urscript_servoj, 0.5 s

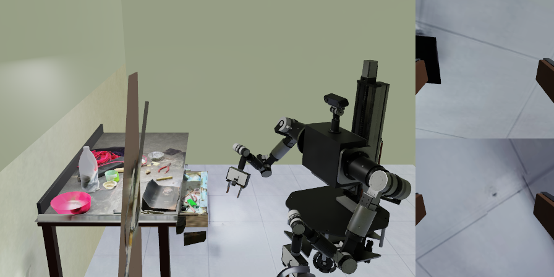R joints 114 -62 -92 -115 33 118 -26, 466 -461 -383, 28 1 -96, 64 -75 18, 74. L joints -115 -87 104 -109 -12 130 -19, 562 468 -357, 2 -2 -100, 0 -100 2, 74. Torso joints 73. Base. Camera 1392 1743 873, -30 -89 -34, -95 32 0
servoj([1.9918, -1.0817, -1.6056, -1.9991, 0.5738, 2.0558, -0.4598]) # right
rq_move(0) # right
servoj([-2.0009, -1.5130, 1.8116, -1.8941, -0.2127, 2.2676, -0.3376]) # left
rq_move(0) # left
set_torso([0.073])
set_base([0.000, 0.000, 0.0000])

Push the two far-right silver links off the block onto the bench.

servoj([1.9932, -1.0808, -1.6077, -1.9990, 0.5752, 2.0561, -0.4583]) # right
set_torso([0.108])
